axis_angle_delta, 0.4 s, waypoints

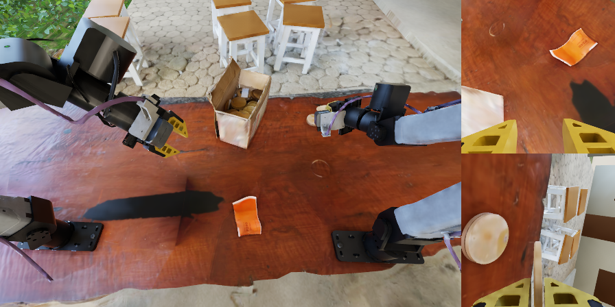R 395 -349 81, 80 36 -49, 45 19 87, 5. L 148 64 228, -8 -73 -68, -84 42 -35, 28. Camera -91 -58 552, 55 4 -84, 4 -100 -2

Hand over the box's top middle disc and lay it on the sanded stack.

right position: 0.7 0.5 -1.4; rotation: 0.69 -0.09 0.72 0.5; gripper: 0.0
left position: 0.1 -0.1 0.0; rotation: -0.58 -0.77 -0.27 0.8; gripper: 2.8
